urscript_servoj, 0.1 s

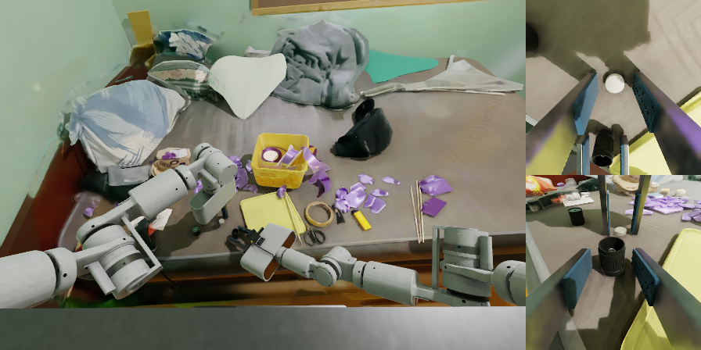R joints -58 95 7 -44 65 -10 -25, 435 101 18, 53 76 -38, 82 -58 -1, 41. L joints -129 -110 134 -45 -14 87 -100, 495 160 15, 0 1 -100, 82 -57 -1, 34. Torso joints 34. Base. Camera 57 0 765, 65 2 -76, 0 -100 -2
servoj([-1.0089, 1.6516, 0.1239, -0.7612, 1.1403, -0.1791, -0.4351]) # right
rq_move(145) # right
servoj([-2.2565, -1.9198, 2.3370, -0.7836, -0.2431, 1.5140, -1.7448]) # left
rq_move(162) # left
set_torso([0.034])
set_base([0.000, 0.000, 0.0000])

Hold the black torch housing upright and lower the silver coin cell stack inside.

rq_move(146) # right
servoj([-2.2682, -1.8915, 2.4130, -0.7837, -0.3191, 1.4944, -1.7747]) # left
rq_move(163) # left
set_base([0.000, 0.000, 0.0005])
